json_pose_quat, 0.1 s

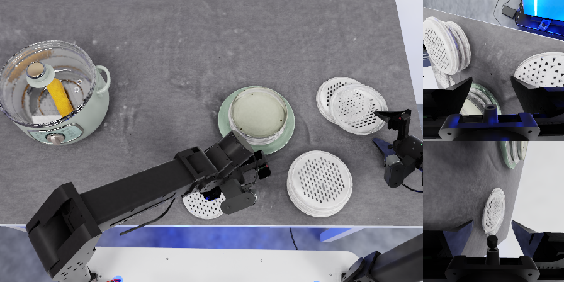R 369 -403 48, 75 43 -50, 44 23 87, 86. L 238 -67 50, 14 -46 -88, -25 84 -48, 87. Camera -1 -3 884, 37 2 -93, 0 -100 -2
{"right": {"position": [0.369, -0.403, 0.048], "rotation": [0.247, 0.442, 0.743, 0.437], "gripper": 0.086}, "left": {"position": [0.238, -0.067, 0.050], "rotation": [0.036, -0.140, 0.958, -0.247], "gripper": 0.087}}

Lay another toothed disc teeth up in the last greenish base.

{"right": {"position": [0.369, -0.403, 0.045], "gripper": 0.088}, "left": {"gripper": 0.088}}
